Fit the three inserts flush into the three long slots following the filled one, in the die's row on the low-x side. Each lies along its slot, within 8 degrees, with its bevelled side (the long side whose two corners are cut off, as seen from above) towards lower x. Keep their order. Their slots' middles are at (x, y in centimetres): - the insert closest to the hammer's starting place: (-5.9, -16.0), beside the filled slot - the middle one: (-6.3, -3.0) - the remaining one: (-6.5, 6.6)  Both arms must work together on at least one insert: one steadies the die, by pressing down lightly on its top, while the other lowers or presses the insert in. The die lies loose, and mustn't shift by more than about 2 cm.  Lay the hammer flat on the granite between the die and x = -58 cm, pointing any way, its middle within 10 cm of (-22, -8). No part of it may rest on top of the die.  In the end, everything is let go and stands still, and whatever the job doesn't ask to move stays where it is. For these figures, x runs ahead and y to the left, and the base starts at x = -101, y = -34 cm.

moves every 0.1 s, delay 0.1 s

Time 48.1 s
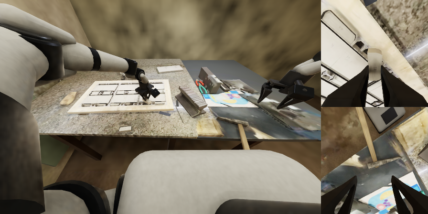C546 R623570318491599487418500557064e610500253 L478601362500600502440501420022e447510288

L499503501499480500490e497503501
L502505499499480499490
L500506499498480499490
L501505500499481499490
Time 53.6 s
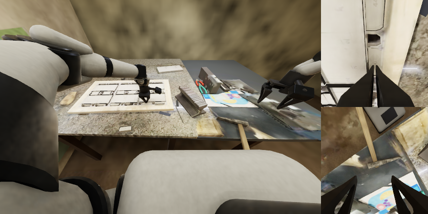C546 R623570318491599487418500557064e610500253 L478609364500600498506498400003e450516292

L502505498
L501505497
L501505495
L499506494
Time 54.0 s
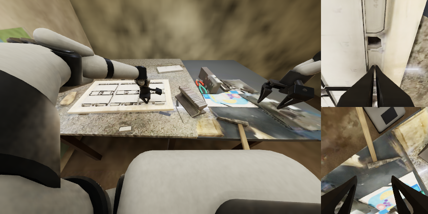C546 R623570318491599487418500557064e610500253 L478611364500600499506499400003e449517293

L498505495
L498504496
L498504496
L498504496
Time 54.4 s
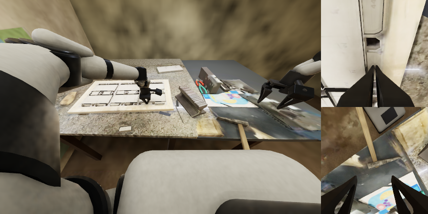C546 R623570318491599487418500557064e610500253 L478611363500600500505500400003e449517292

L500500500500500500500
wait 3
L500490499500501500500
L499481497500502500500
L494472487500509500540
L490466480501516499540
L483477473501518500540
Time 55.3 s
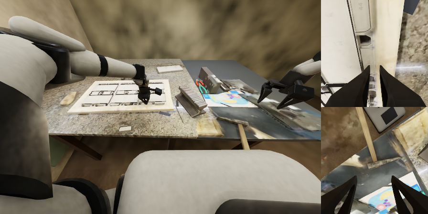C546 R623570318491599487418500557064e610500253 L478607360501600500499500400018e447513289

L479487472501517501540
L487494482501510500540
L489494483501511500523
L488493477501516500507
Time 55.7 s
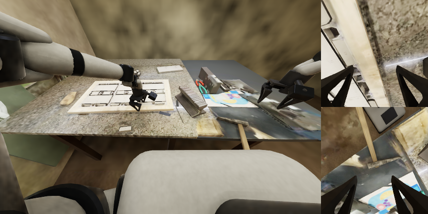C546 R623570318491599487418500557064e610500253 L471603348500600498476499403085e439506278

L490493484501511500500
L487494485502511500500
L488493478503517500500
L490494483502511500500
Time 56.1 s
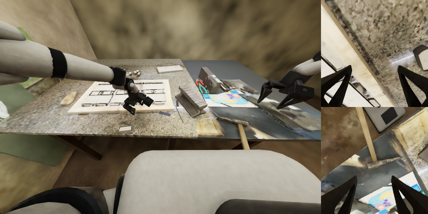C546 R623570318491599487418500557064e610500253 L467603340500600498460499408088e436503272

L489494486502510500500e489497481
L490493481502517499500e488497477
L487494475501519499500
L485495478501518500500
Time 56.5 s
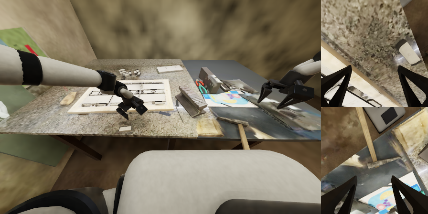C546 R623570318491599487418500557064e610500253 L463603330500600499441499419088e432501264

L489494481502518500500
L491494484502518500500
L495495491501511500500
L495495494502511500500
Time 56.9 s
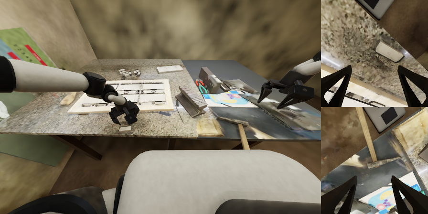C546 R623570318491599487418500557064e610500253 L457603320499600499422498438088e429500256

L495495492502515500500
L495496492501511500500
L497496495501511499500
L498497496501513499500
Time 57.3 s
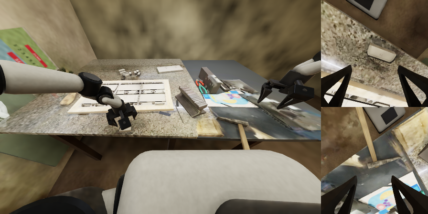C546 R623570318491599487418500557064e610500253 L455603316499600499412499452088e429500254

L496498496501511500500
L496498499501506501500
L496499499501509501500
L497499499501514500500
